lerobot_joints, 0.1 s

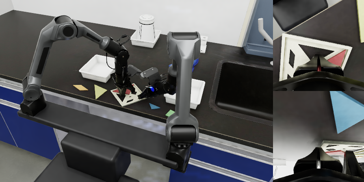R joints 23 117 -38 -51 -39 16, 319 -64 23, 37 67 -65, -88 48 0, 0. L joints -44 121 -75 2 49 -19, 274 40 16, 0 0 -100, 45 89 0, 0. Camera -515 -365 730, 72 30 -62, 39 -92 0
{"right_j1.pos": 22.9, "right_j2.pos": 117.1, "right_j3.pos": -38.4, "right_j4.pos": -50.9, "right_j5.pos": -39.2, "right_j6.pos": 16.0, "right_grip.pos": 0, "left_j1.pos": -43.9, "left_j2.pos": 121.4, "left_j3.pos": -75.1, "left_j4.pos": 2.1, "left_j5.pos": 49.3, "left_j6.pos": -18.5, "left_grip.pos": 0}

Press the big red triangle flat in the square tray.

{"right_j1.pos": 22.8, "right_j2.pos": 117.4, "right_j3.pos": -38.4, "right_j4.pos": -51.7, "right_j5.pos": -37.7, "right_j6.pos": 16.5, "right_grip.pos": 0, "left_j1.pos": -43.0, "left_j2.pos": 122.0, "left_j3.pos": -76.7, "left_j4.pos": 2.0, "left_j5.pos": 50.7, "left_j6.pos": -17.4, "left_grip.pos": 0}
